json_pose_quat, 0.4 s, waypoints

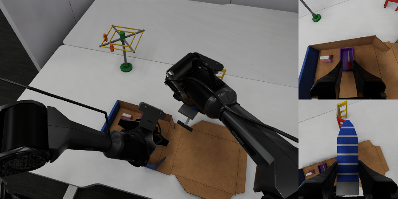R 374 -100 204, 40 -16 -90, -38 -93 0, 46. L 343 41 55, 68 14 -72, -9 -96 -27, 24. Camera 5 -61 689, 57 15 -81, 25 -97 0
{"right": {"position": [0.374, -0.100, 0.204], "rotation": [0.043, 0.957, -0.189, 0.218], "gripper": 0.046}, "left": {"position": [0.343, 0.041, 0.055], "rotation": [0.110, -0.923, 0.089, -0.358], "gripper": 0.024}}

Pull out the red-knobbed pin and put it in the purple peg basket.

{"right": {"gripper": 0.034}, "left": {"position": [0.351, 0.051, 0.112], "rotation": [0.110, -0.921, 0.083, -0.364]}}
